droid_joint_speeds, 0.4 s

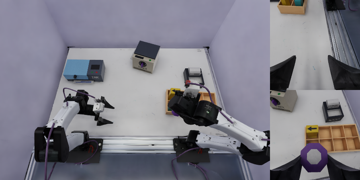R joints 62 50 59 -73 52 57, 173 -221 228, 81 -13 -57, -15 -99 1, 58. L joints 0 65 32 -58 74 93, 142 146 116, -3 -96 -27, -100 3 0, 81. Camera -150 10 957, 47 1 -88, 0 -100 -1

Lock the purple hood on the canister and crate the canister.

[-0.95, -0.39, -0.30, 0.45, -0.36, -0.68, 0.80, 0.00, 0.00, 0.00, 0.00, 0.00, 0.00, 0.05]
